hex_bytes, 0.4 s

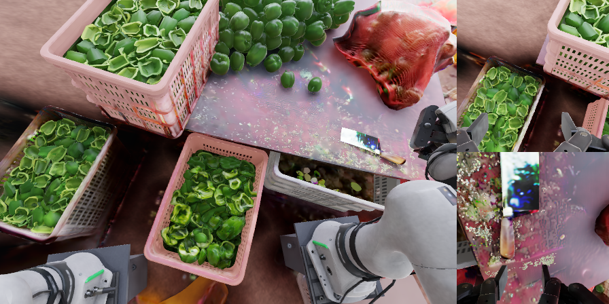R 690 562 270, 33 91 26, 32 -37 87, 47. L -477 303 206, -7 88 48, 99 1 13, 89. Camera 702, 6 93 37, 100 -6 0

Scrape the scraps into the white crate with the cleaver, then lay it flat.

7F28008007FA8048067B7800800800800800800000
